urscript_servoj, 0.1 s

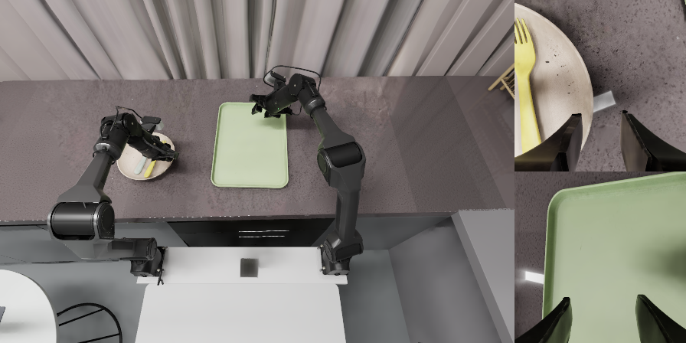R joints 17 116 -107 30 61 8, 461 -63 96, 28 52 -81, 6 -85 -52, 46. L joints 1 79 -63 -13 67 23, 280 247 83, 19 -19 -96, -34 -93 12, 28. Camera -187 -39 829, 49 -1 -87, -1 -100 1
servoj([0.3053, 2.0262, -1.8738, 0.5171, 1.0712, 0.1400]) # right
rq_move(138) # right
servoj([0.0246, 1.3767, -1.1028, -0.2329, 1.1716, 0.3979]) # left
rq_move(184) # left

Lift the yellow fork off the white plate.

servoj([0.3699, 2.0125, -1.8635, 0.7602, 1.0981, 0.1351]) # right
rq_move(50) # right
servoj([0.2455, 1.4003, -1.0607, -0.2818, 1.1494, 0.5892]) # left
rq_move(181) # left
